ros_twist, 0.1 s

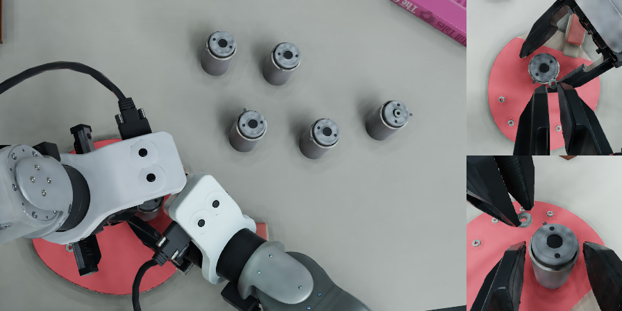R 281 -39 44, 59 69 -41, 76 -65 -1, 45. L 266 -24 93, 12 -48 -87, -97 -25 0, 7. Camera 147 -3 733, 24 -17 -96, -6 -98 16

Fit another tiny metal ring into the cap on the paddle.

right_twist: {linear: {x: -0.003, y: 0.003, z: -0.004}, angular: {x: 0.00, y: 0.00, z: 0.00}}
right_gripper: {position: 0.045}
left_twist: {linear: {x: 0.000, y: 0.000, z: 0.000}, angular: {x: 0.00, y: 0.00, z: 0.00}}
left_gripper: {position: 0.003}
